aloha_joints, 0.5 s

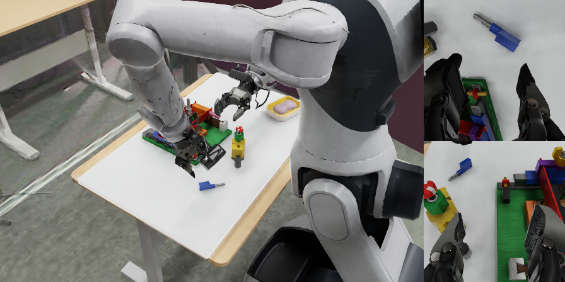R joints -7 -61 -61 -72 -32 -15 -57, 340 -58 115, 3 96 -26, 100 -3 0, 69. L joints -14 -63 62 -95 126 -1 28, 280 168 87, -26 -30 -92, 21 91 -36, 55. Camera -219 846 883, 43 -64 -64, -83 -56 0
[-0.249, -1.093, 1.084, -1.658, 2.194, -0.024, 0.489, 0.45, -0.122, -1.068, -1.059, -1.250, -0.555, -0.256, -0.991, 0.58]

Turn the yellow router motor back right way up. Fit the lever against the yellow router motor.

[-0.084, -1.035, 1.003, -1.477, 1.750, -0.229, 0.584, 0.45, -0.170, -1.207, -1.082, -1.012, -0.850, -0.443, -1.198, 0.58]
